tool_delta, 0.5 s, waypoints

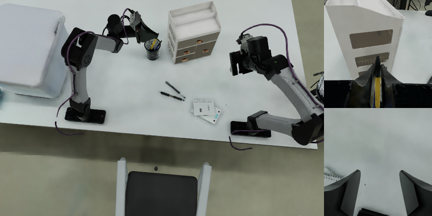R 370 835 517, -12 77 63, 96 -8 28, 67. L -20 844 702, 100 -8 3, 3 -1 -100, 9. Camera 1036, 2 94 35, 100 -2 0

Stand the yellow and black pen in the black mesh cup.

R500500500500500500499 L436504493499499498491
